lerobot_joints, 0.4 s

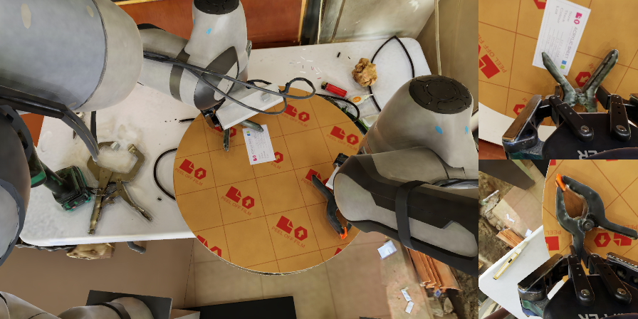R joints 2 -15 19 -163 9 149 42, 335 -184 109, -1 0 -100, 48 88 0, 16. L joints -17 12 -5 -131 2 144 -58, 495 105 104, 0 0 -100, -57 82 0, 63. Camera 93 21 763, 41 8 -91, 9 -100 -5
{"right_j1.pos": 2.5, "right_j2.pos": -15.1, "right_j3.pos": 19.3, "right_j4.pos": -163.3, "right_j5.pos": 9.2, "right_j6.pos": 148.9, "right_j7.pos": 41.8, "right_grip.pos": 18, "left_j1.pos": -16.8, "left_j2.pos": 12.3, "left_j3.pos": -4.9, "left_j4.pos": -130.7, "left_j5.pos": 2.0, "left_j6.pos": 143.6, "left_j7.pos": -57.9, "left_grip.pos": 72}

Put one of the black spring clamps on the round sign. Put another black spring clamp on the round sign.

{"right_j1.pos": 2.7, "right_j2.pos": -15.1, "right_j3.pos": 20.0, "right_j4.pos": -164.4, "right_j5.pos": 9.4, "right_j6.pos": 150.2, "right_j7.pos": 43.2, "right_grip.pos": 0, "left_j1.pos": -17.1, "left_j2.pos": 13.3, "left_j3.pos": -4.8, "left_j4.pos": -130.6, "left_j5.pos": 2.6, "left_j6.pos": 144.3, "left_j7.pos": -59.2, "left_grip.pos": 26}
